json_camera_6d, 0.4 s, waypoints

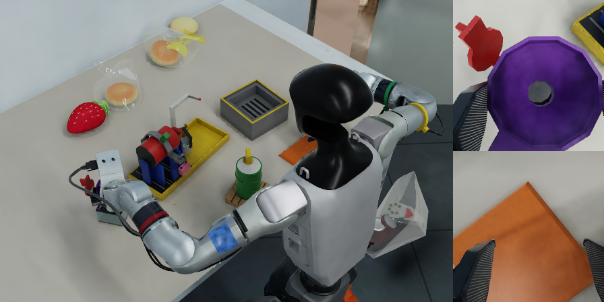R 214 -51 1487, -63 69 35, -17 -57 81, 60. L -261 85 1278, -24 -5 97, 95 -19 23, 68. Camera 1089, 0 -70 -72
{"right": {"position": [0.214, -0.051, 1.487], "rotation": [-0.758, -0.450, -0.472, -0.166, -0.566, 0.807], "gripper": 0.060}, "left": {"position": [-0.261, 0.085, 1.278], "rotation": [-0.173, -0.980, -0.096, 0.954, -0.191, 0.230], "gripper": 0.068}}

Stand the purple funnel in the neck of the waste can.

{"right": {"position": [0.214, -0.051, 1.487], "rotation": [-0.760, -0.449, -0.471, -0.166, -0.566, 0.808], "gripper": 0.060}, "left": {"position": [-0.267, 0.081, 1.285], "rotation": [-0.152, -0.981, -0.118, 0.959, -0.175, 0.223], "gripper": 0.057}}
